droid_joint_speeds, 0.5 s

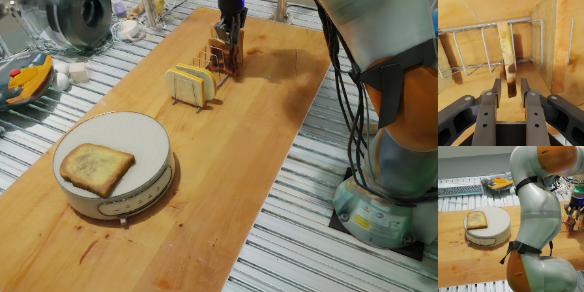R joints -8 45 -39 -77 29 68 -40, 518 -327 116, 0 0 -100, -17 -99 0, 31. Camera 99 568 744, 32 -59 -74, -90 -44 -4

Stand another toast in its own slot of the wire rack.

[0.00, 0.02, 0.01, -0.02, 0.01, -0.03, -0.01, 0.66]
